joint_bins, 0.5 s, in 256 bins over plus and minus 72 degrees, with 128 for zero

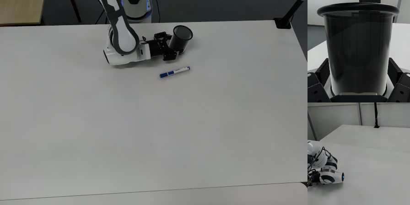R joints -41 31 40 -134 56 102 -152, 372 240 37, -35 93 -11, 94 35 1, 85. Camera 1064 118 858, -42 1 -91, -3 100 2

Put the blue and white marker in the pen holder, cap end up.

125 120 127 138 116 128 140 255
